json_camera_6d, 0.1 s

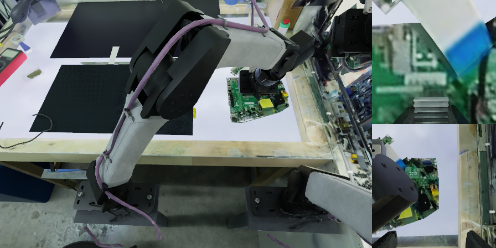R 302 -153 394, 5 -9 99, 100 2 -5, 45. L 201 -109 628, 4 7 100, 100 1 -4, 21. Camera 549, -4 -49 -87
{"right": {"position": [0.302, -0.153, 0.394], "rotation": [0.018, -0.996, -0.093, 0.999, 0.023, -0.048], "gripper": 0.045}, "left": {"position": [0.201, -0.109, 0.628], "rotation": [0.008, -0.998, 0.070, 0.999, 0.005, -0.040], "gripper": 0.021}}

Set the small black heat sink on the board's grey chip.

{"right": {"position": [0.302, -0.153, 0.394], "rotation": [0.018, -0.996, -0.092, 0.999, 0.023, -0.047], "gripper": 0.045}, "left": {"position": [0.201, -0.110, 0.625], "rotation": [0.007, -0.997, 0.075, 0.999, 0.004, -0.042], "gripper": 0.034}}
